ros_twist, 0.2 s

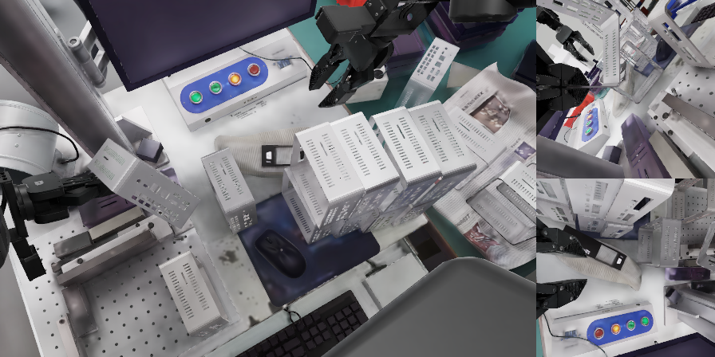R 484 -243 190, 12 41 -90, 99 -7 9, 35. L 507 131 169, 0 -90 -43, 80 27 -54, 3. Camera 157 50 811, 33 -19 -93, -49 -87 0

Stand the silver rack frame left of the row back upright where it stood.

right_twist: {linear: {x: 0.011, y: 0.117, z: -0.031}, angular: {x: 0.07, y: 0.10, z: 0.06}}
right_gripper: {position: 0.034}
left_twist: {linear: {x: 0.011, y: -0.050, z: 0.011}, angular: {x: 0.10, y: -0.31, z: -0.38}}
left_gripper: {position: 0.000}
